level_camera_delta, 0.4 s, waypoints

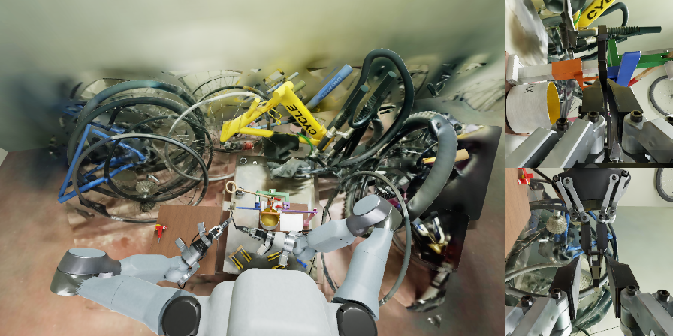R -74 1017 231, -95 -8 29, 5 -99 -10, 24. L -104 1010 268, 73 -3 68, 5 -99 -10, 6. Camera 1187, -1 89 46, 100 1 0

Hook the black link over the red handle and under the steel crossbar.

R497500501500500499476 L500500500500500500494
